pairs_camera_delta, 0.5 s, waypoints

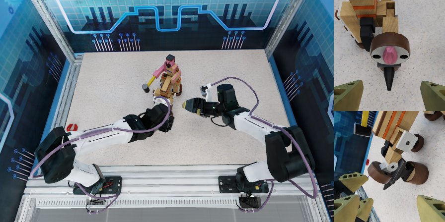R 92 -17 912, -85 -7 52, 50 17 85, 64. L -20 22 909, 27 -23 94, 93 30 -19, 64. Camera 933, -2 -49 -87

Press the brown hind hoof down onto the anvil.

R: position x=+0 y=+0 z=+0 rotation rx=+0.0 ry=+0.0 rz=+0.0 | L: position x=+4 y=-10 z=-6 rotation rx=+2.2 ry=+0.9 rz=-1.0 grip=+1
